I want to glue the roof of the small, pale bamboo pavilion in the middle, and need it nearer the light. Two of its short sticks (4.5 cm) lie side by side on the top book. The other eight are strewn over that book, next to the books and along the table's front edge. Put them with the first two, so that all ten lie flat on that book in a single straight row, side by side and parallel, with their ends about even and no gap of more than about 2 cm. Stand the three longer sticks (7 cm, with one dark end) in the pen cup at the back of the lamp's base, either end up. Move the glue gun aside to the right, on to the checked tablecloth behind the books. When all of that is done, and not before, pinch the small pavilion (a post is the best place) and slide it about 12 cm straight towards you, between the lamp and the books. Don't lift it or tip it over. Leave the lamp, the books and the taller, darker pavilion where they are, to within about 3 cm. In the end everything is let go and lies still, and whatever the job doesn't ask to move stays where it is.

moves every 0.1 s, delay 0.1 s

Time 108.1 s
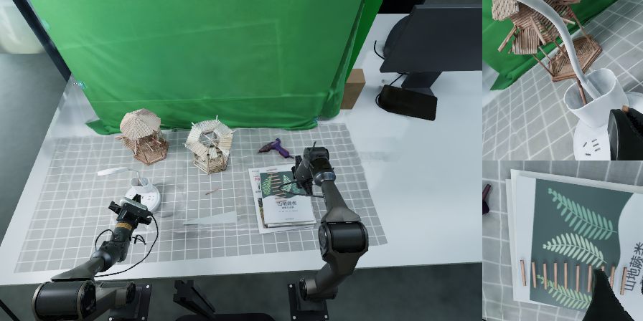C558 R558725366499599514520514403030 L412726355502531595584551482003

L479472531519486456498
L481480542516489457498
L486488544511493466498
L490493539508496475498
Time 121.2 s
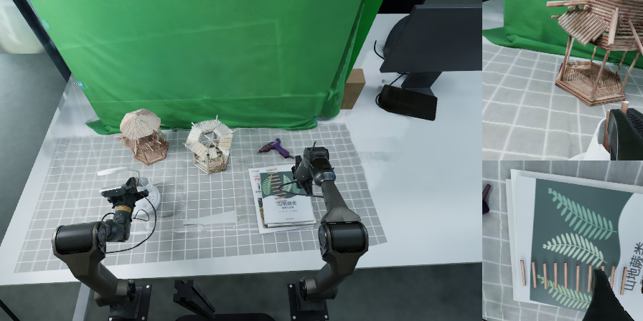C558 R558725366499599514520514403030 L404730374495522597598483509003

L500505499498500500509
L500505499498500500505
L500504499
L500503499
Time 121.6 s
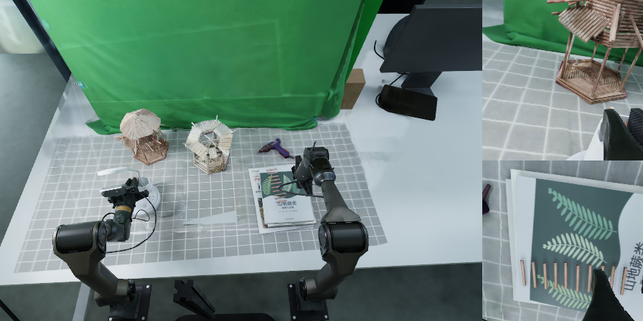C558 R558725366499599514520514403030 L404731374495523597598483509012

L500503499
L500495492
L501487485
L511483470498502497500
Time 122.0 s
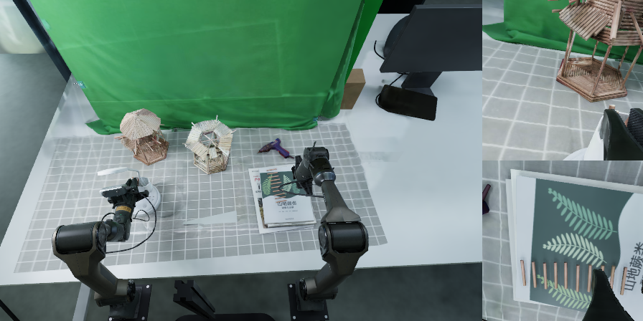C558 R558725366499599514520514403030 L404730373495524597598484509012

L520483459496505494500
L543497460489512490505
L563510466482519488505
L576523477474522490508
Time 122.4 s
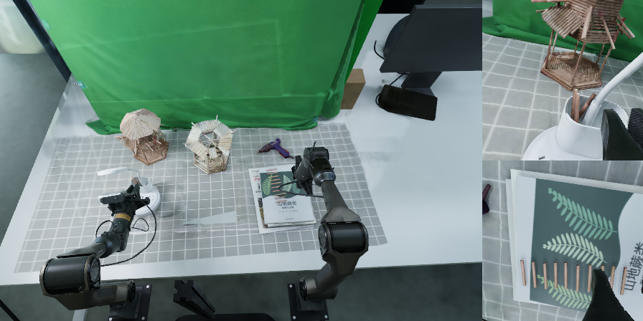C558 R558725366499599514520514403030 L413725363504529596597477503014

L578529484469522493505
L577528495466518501508
L575527502466514508506
L562526506471508513508
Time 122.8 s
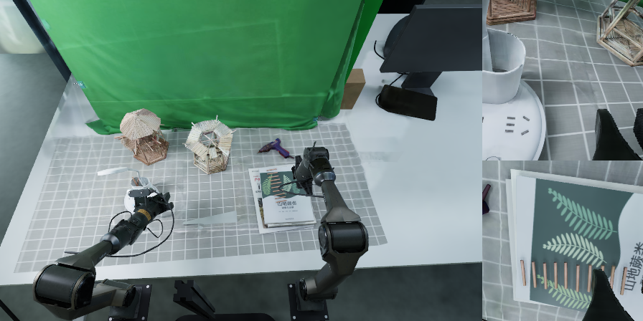C558 R558725366499599514520514403030 L440734359528558577594469488024

L543518511482500514505
L543514520487495518500
L551505535498487521506
L559497546506482524506
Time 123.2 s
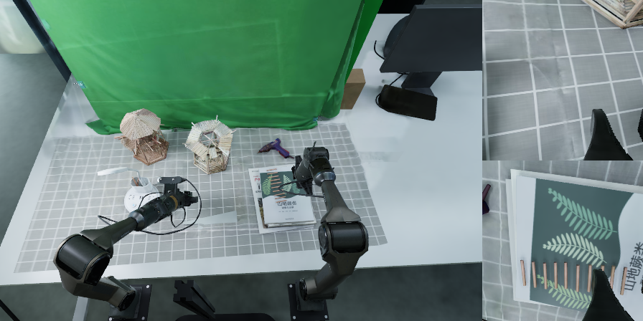C558 R558725366499599514520514403030 L460741365516579559599486492032

L559487547518477519500
L558482545525475515500
L553480540531473508500
L549478537534474504500
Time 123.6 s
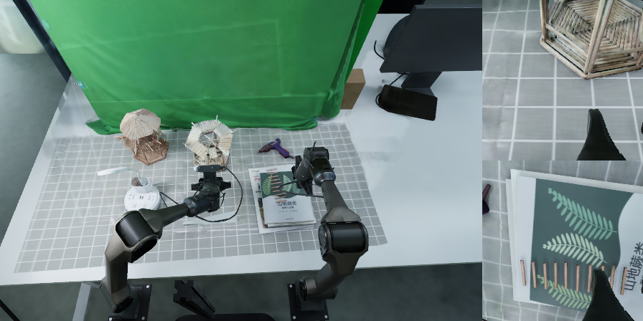C558 R558725366499599514520514403030 L483738381487564576599504514035

L531485532527480501500
L516490527519486500500
L503494517510492500500
L497494509506495500500
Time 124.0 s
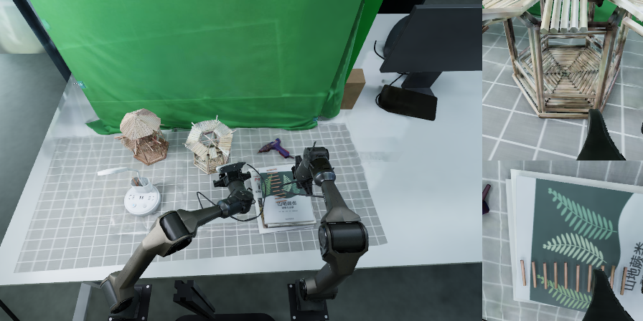C558 R558725366499599514520514403030 L493737389474546585596500529035

L495494505503497500500
L494494503502498500500
L494494503
L494494503
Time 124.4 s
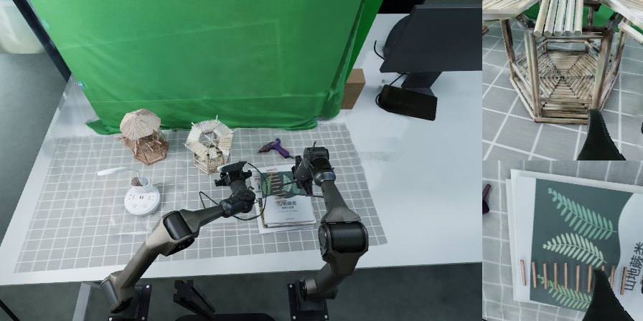C558 R558725366499599514520514403030 L493737391473544586595499530035

L495495502
L496496501
L498497501
L499497500
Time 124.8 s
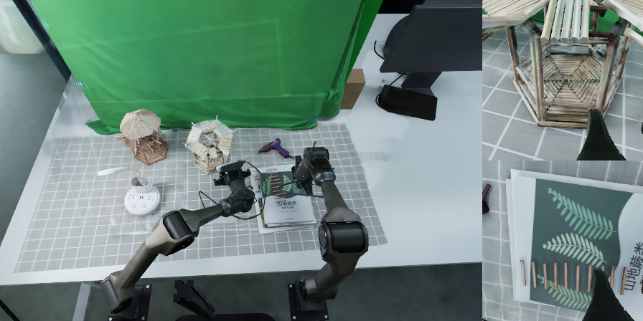C558 R558725366499599514520514403030 L492736391472543586595500532035

L500498500
hold
hold
hold
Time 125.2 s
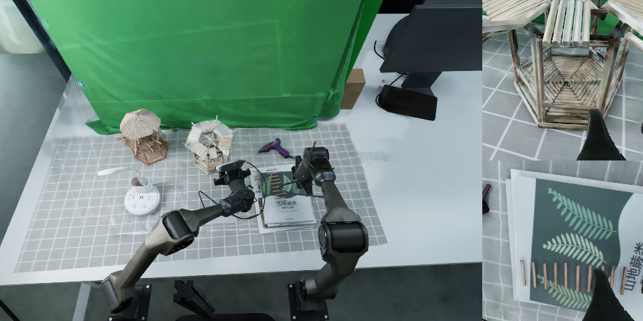C558 R558725366499599514520514403030 L492736391471543586595499532035

L497503507500499500500
L495506515500498500500
L492509523500497500500
L491514528500497501500
L492516526499498501495
L494516523499498501495
